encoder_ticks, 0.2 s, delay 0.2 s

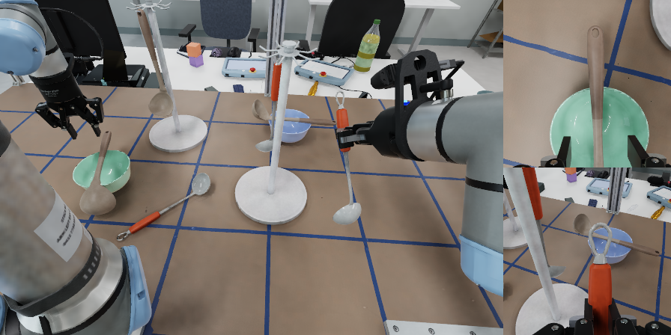R joints 100 -120 148 -172 -81 -8, 371 -128 295, 74 29 -60, 38 -92 2, 14. L joints -59 -91 -116 -60 89 14, 472 495 174, 3 1 -100, 28 -96 0, 52. Camera -35 30 598, 70 4 -71, 7 -100 2
3183,685,3735,94,1132,1953,14,1373,1009,731,1360,3063,2211,52

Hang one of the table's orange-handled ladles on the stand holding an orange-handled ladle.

3471,873,3738,-350,884,2089,0,1373,1009,731,1360,3063,2211,52
